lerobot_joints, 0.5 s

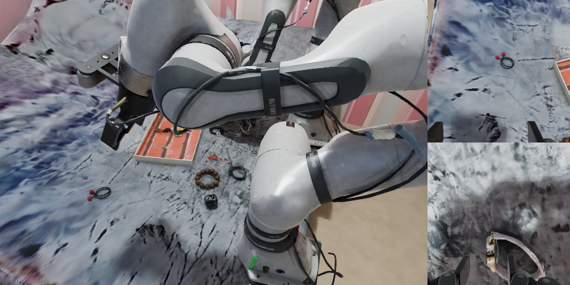R joints 11 -5 8 -170 2 145 -60, 214 -231 54, -31 -10 -94, 93 -24 -28, 45. L joints 7 -63 5 -164 -1 128 10, 346 359 388, 46 -1 -89, 1 -100 1, 89. Camera -21 701 767, 30 -69 -66, -91 -40 0
{"right_j1.pos": 11.0, "right_j2.pos": -5.2, "right_j3.pos": 8.0, "right_j4.pos": -169.8, "right_j5.pos": 1.7, "right_j6.pos": 145.0, "right_j7.pos": -60.1, "right_grip.pos": 50, "left_j1.pos": 7.1, "left_j2.pos": -63.2, "left_j3.pos": 4.7, "left_j4.pos": -164.2, "left_j5.pos": -1.3, "left_j6.pos": 127.6, "left_j7.pos": 9.7, "left_grip.pos": 99}

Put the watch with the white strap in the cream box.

{"right_j1.pos": 10.3, "right_j2.pos": 1.8, "right_j3.pos": 7.1, "right_j4.pos": -168.9, "right_j5.pos": -0.9, "right_j6.pos": 150.7, "right_j7.pos": -59.5, "right_grip.pos": 50, "left_j1.pos": 7.1, "left_j2.pos": -63.2, "left_j3.pos": 4.7, "left_j4.pos": -164.2, "left_j5.pos": -1.3, "left_j6.pos": 127.6, "left_j7.pos": 9.7, "left_grip.pos": 99}
